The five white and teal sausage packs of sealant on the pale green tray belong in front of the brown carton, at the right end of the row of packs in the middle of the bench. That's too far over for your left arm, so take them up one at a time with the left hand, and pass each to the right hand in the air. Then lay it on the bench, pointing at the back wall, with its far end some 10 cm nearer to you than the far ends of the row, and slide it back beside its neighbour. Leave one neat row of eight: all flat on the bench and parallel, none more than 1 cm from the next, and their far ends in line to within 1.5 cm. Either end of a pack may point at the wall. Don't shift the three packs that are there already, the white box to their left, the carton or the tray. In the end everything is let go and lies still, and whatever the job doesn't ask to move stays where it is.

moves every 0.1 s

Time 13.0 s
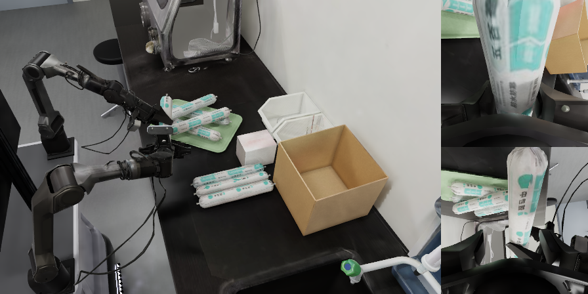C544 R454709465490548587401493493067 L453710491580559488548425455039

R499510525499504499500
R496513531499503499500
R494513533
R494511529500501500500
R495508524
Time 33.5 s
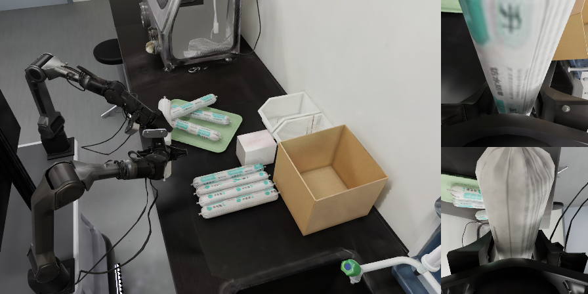C544 R451717470496548588400500496042 L454709480575563480551426456040

R502493502500500497485
R501494502 L499503500
R501495501 L498504500
R502495501501501498490 L497506500501501502536
R501494501 L495508500501501503536
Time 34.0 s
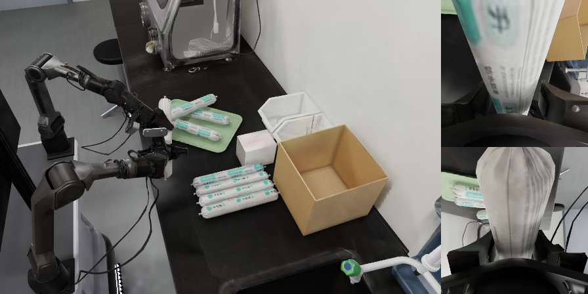C544 R452717471497549587400503495041 L455707480577561480549424457060

R501493501 L487507502501501504524
R499490500 L479512504503501507505
R502492497501502502490 L470507508502500508500
R504494494499504503490 L465502511501499509500
R510497486495508506490 L470503515498496510500
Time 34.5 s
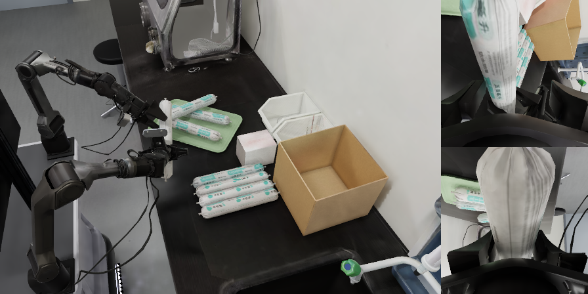C544 R452719470499553585400503496041 L448697481578559479548422461075

R515499480492511508490 L477508518496493511500
R520498473491515509490 L488523522494488514500
R525495470490518508490 L495531524492486516500
R529491468491521507490 L500535525490484516500
R531488468491522505490 L501536526490484516500
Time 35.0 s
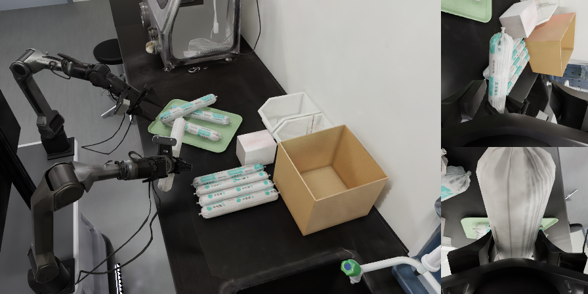C544 R458727458504569572402490515041 L445692489579559485556419483075

R532487467492523503490 L502539525490484517500
R533488466493524502490 L503541525490484518500
R535488465493525500490 L503543525490483518500
R538488465494526498490 L502543526490483517500
R541487464495527496490 L501543526490483517500
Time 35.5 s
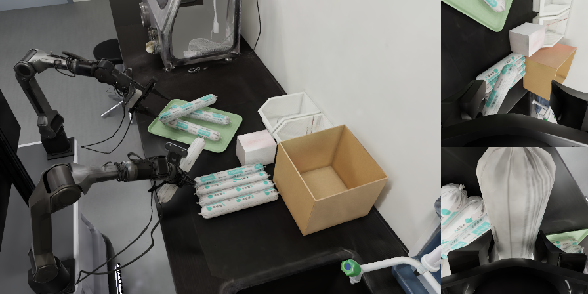C544 R465731444514582556411485544041 L448694497578562492563423514075

R544486463496528493490 L501543526490483517500
R546485462497528491490 L500543526490483517500
R547485461497528489490 L500543527490483516500
R538483471499520489490 L497541520494488515500
R538484471500520487490 L497541520494488515500
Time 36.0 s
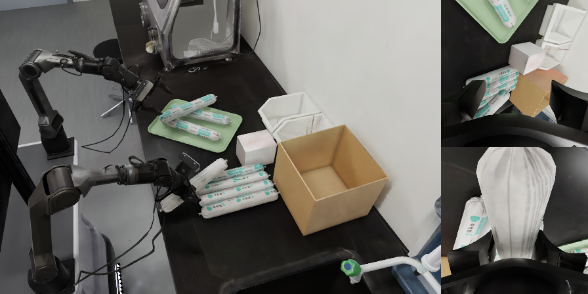C544 R474734431527587541429490569041 L451696505575566498561432541075

R541484468500521485490 L497542521493487515500
R538482474500518485490 L496540518495490514500
R541481470501519484490 L496541519495489514500
R544481467501520482490 L496542522494487515500
R540479473502516482490 L496540519495489514500
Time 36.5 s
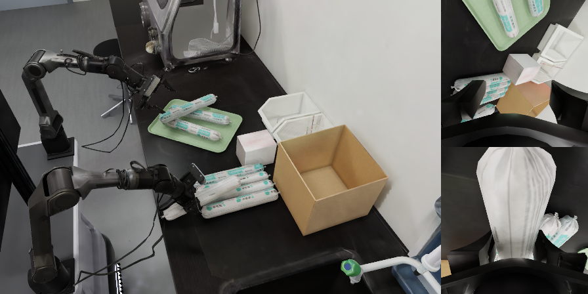C544 R481737420538588529447495585041 L452698511573568503554440559075

R542480471502516481490 L495541521494488514500
R544481469502517481490 L495542523493486514500
R542490472502516483490 L495543526491483515500
R540499476501514485490 L495544527491482515500
R533511487500508489490 L494545527491482514500
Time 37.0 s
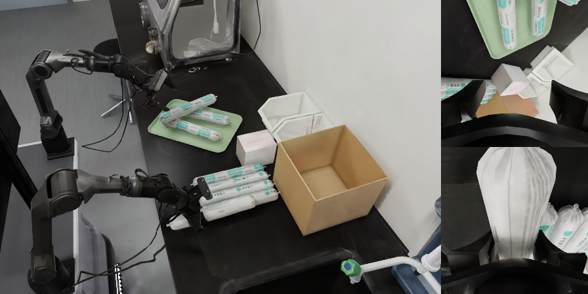C544 R488743410547587518468498595041 L454701519570571508540452578075

R526519496499503493490 L493544527491482514500
R523509500500499492490 L492541521494487514500
R523505503500498490490 L492541521494487513500
R525504505500497489490 L491542523493486513500
R525503505501498488490 L491543527492483513500
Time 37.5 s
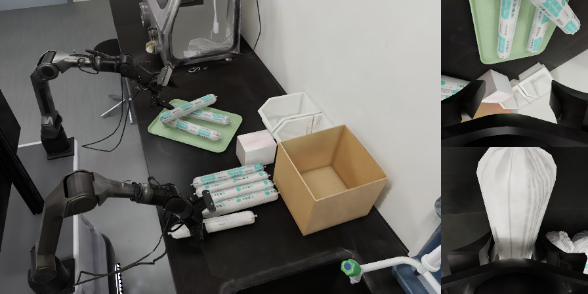C544 R488756409541590514471498596041 L456705526566574513521465591075

R523502504500497488490 L491544529491481514500
R520500503500497490490 L490544529491481513500
R517499501499497491490 L489545528491481513500
R520497502498497492490 L488545528492481513500
R523494503498497493490 L488544528492481513500
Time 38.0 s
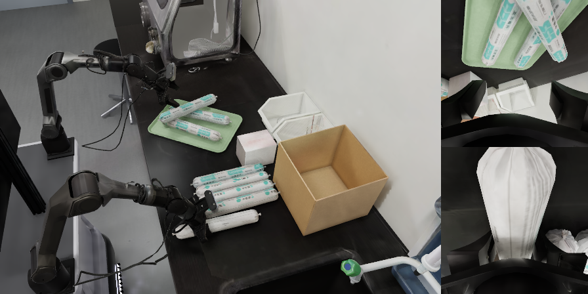C544 R491758411545588515471498596042 L457710536561577519494480598075

R531492505498497493490 L487544528492480513500
R535490506498497494490 L486544528491480512500
R541489507498497494490 L485543528492480512500
R543488507498498493490 L484543527492481512500
R535488504499498493490 L483538521495487513500
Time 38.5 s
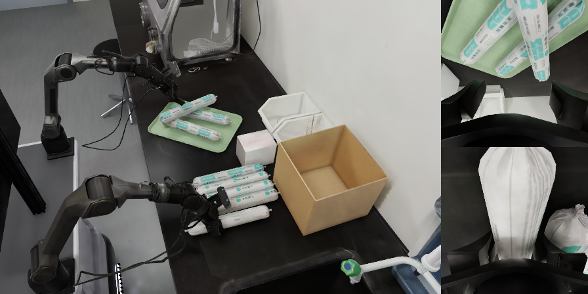C544 R502758415543589515470498595041 L459716545556579524466495594075

R533488502499498492490 L482537519496489513500
R532487502499498492490 L482537518497489513500
R532487501499499492490 L482536518497489513500
R529487500499499492490 L482535515498492513500
R527487499499499492490 L481534514498493513500
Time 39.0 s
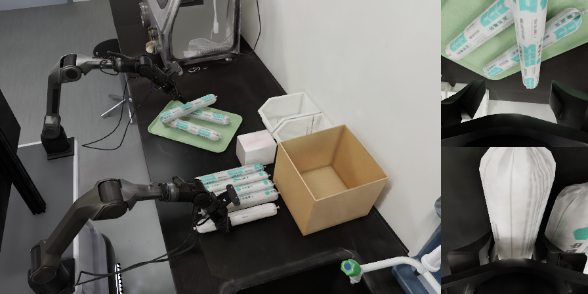C544 R508759417542589515469498595041 L459719549553581527453502588075

R525488498499499491490 L481533513499494513500
R524489498499499491490 L480533513499494513500
R524489498499500491490 L480533513499495513500
R524490498499500491490 L480532512499496514500
R522491497499500491490 L480531511500497514500
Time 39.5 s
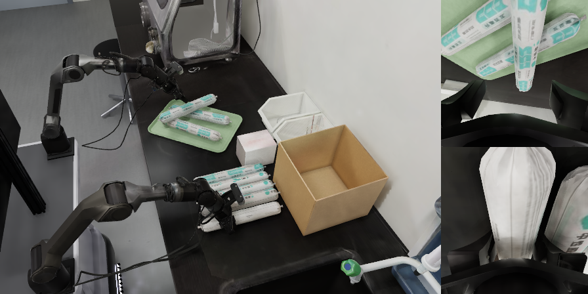C544 R512759419542589516469498595041 L459721552551581528446505584075

R521493497499499491490 L480532509500497514500
R520493497499499491490 L480531507500498514500
R518493496499499491490 L480530507501499514500
R517492496499500491490 L479528506501500514500
R517493495499500491490 L479528506501500514500
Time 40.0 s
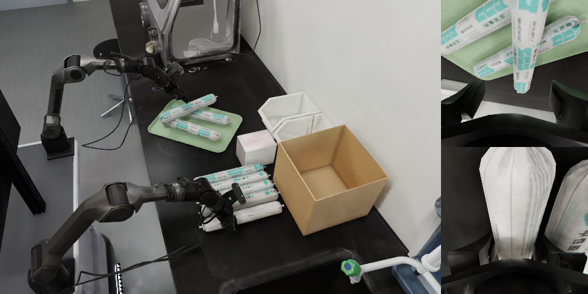C544 R513759419543589516469498595041 L459722553550582528444507582075

R517492495499500491490 L479527506502501514500
R517492496499500492490 L479527506502501514500
R516492496500500492490 L482524505501501512500
R514493497500500493490 L486518502501501509500
R511493497500500494490 L491511501500501505500
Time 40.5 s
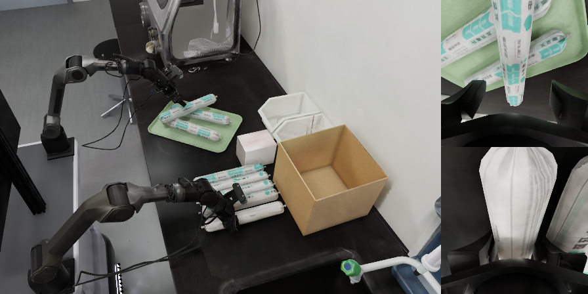C544 R515759419546588515469500595041 L455728554542586529443500582075

R508494497500500496490 L496505500
R505494498 L498501500
R503495498
R502495499
R501495499
R501495499
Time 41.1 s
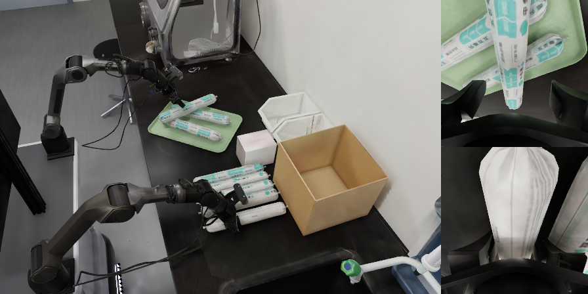C544 R516759418548587515469500595041 L454729554541587529444499583075

R501496500
R500496500
R500496501
R500497501
R500497501
R500497501
R500497501
R500497502
R500497501
R500497501
R500498501500500500514 L503503500
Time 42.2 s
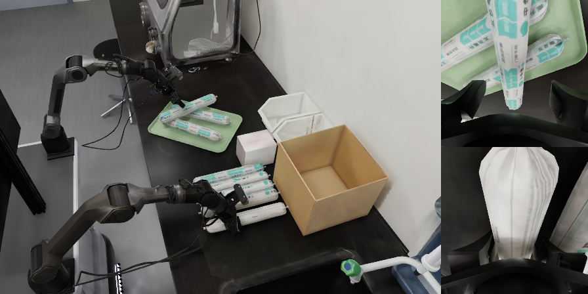C544 R517759418548586515469501595043 L454729554541587528444499583075

R500498502501500500512 L505506501501500498500
R499498502502500500508 L509516503
R495508501 L512526505
R494514502505500506500 L513533506
R496513503510501507500 L512536507
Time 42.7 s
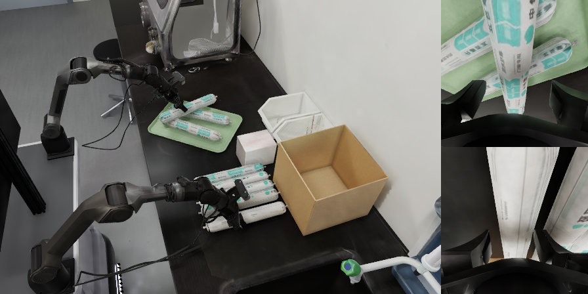C544 R519753419551584519468498595052 L457737555542586528444500583075

R500509503516500508500 L509530507
R503506504520500508500 L507524506500499500500
R504506504523499509500 L505516504
R503507505524499510500 L504510503
R503508506524498510500 L504504503501499499460
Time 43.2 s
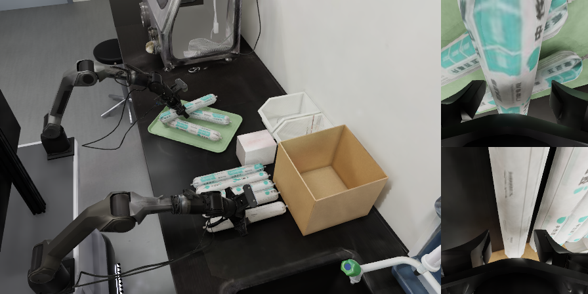C544 R524749419548577542470470591052 L458745556540587528444499583067

R503507507524498510500 L503501502501499499460
R501508508522498509515 L503500502501499499468
R500509508520498509515 L502500503501499499485
R496512513515499508507 L502500503501499500488
R492514518511499507500 L502500502500499500489
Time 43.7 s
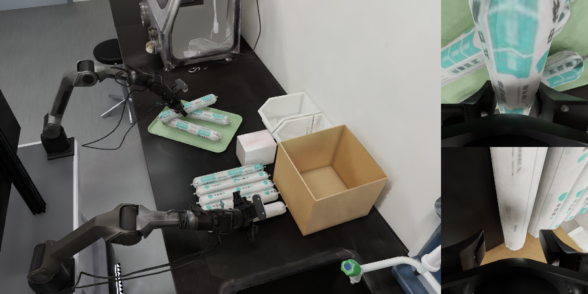C544 R529748418547568557473450582067 L458745556540587528444499583038

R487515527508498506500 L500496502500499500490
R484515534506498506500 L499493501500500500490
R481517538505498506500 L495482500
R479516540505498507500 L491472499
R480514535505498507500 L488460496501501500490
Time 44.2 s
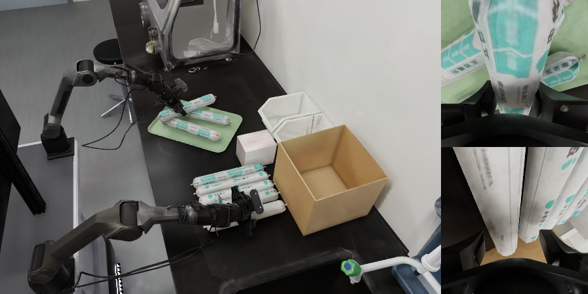C544 R528749425549566557472449582067 L456744556537588528443498582038

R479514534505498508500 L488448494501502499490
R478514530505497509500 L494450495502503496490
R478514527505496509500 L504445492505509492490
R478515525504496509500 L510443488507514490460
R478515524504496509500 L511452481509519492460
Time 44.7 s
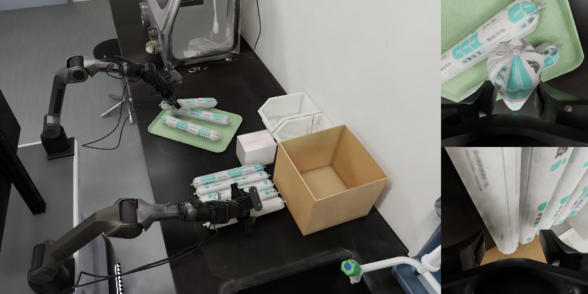C544 R528749428550565557473449582067 L452731555539588528449495586034

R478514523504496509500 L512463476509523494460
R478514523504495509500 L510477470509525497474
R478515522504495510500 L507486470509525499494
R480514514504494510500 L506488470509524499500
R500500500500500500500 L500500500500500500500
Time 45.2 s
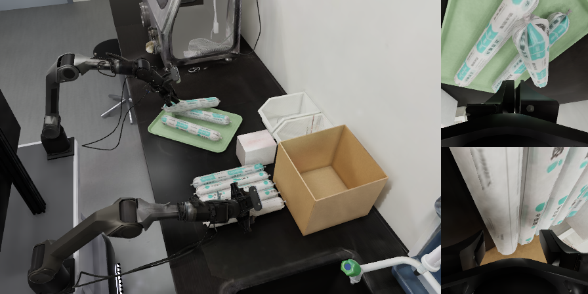C544 R528749429549565558473448581067 L455723546549584525477485596000

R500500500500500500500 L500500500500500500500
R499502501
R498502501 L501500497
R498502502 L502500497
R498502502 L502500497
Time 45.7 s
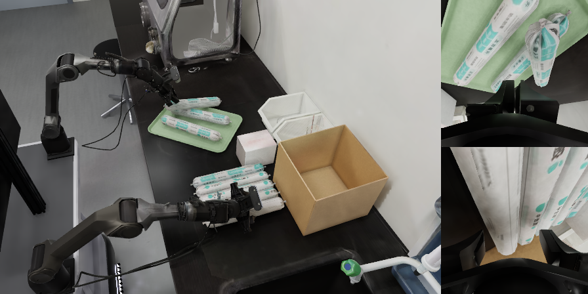C544 R527749429549565558473449581067 L454723547548584525474486596000

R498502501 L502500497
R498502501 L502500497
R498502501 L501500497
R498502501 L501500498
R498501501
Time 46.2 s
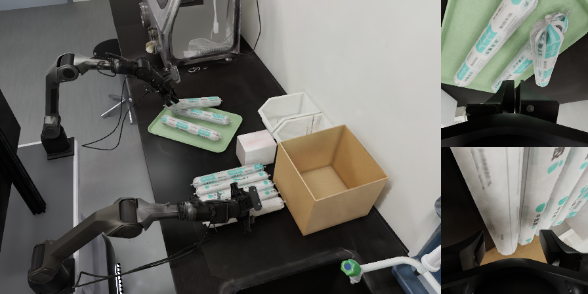C544 R527749429549565558473449581067 L454723547548584525475485596000

R498501501
R498501501
R498501501
R499501501
R499501501
R499501501
hold
R497503501501499502500 L500500501497499500540
R494505501502498504500 L499499503495498501540
R492508496502497505500 L498499512490495500540
R491512492502496506500 L497499521486492500540
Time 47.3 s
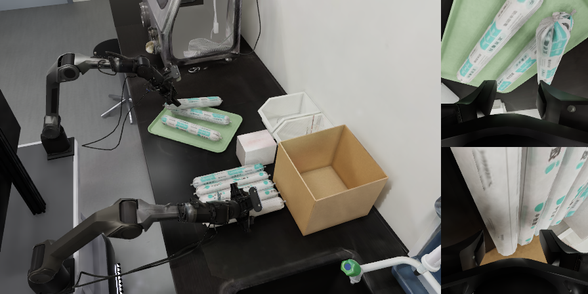C544 R527748428547565560474446580067 L455722547549585521473492596054

R493513488501496506500 L496502530482489499530
R495513484500497505500 L496505535480488499514
R496504482499498504500 L497509537479488497500
R497492480 L497513538479489495500
R496476478498499499500 L497515535481490494500
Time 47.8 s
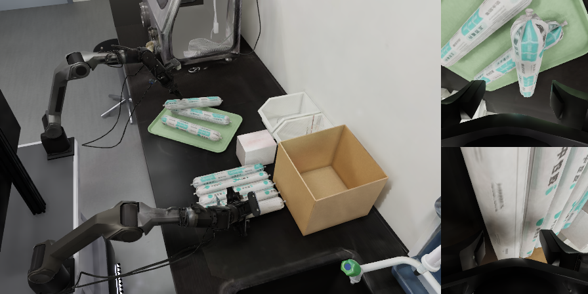C544 R521751427537568564474442577067 L454725563550586508457518589076

R494463476498498496500 L497516532483491493500
R488458484497494493500 L497512522487494495500
R483461492496490491500 L498507515491496496500
R478469501496486489500 L500500507495498497500
R475474508496483489500 L501497502496499497500
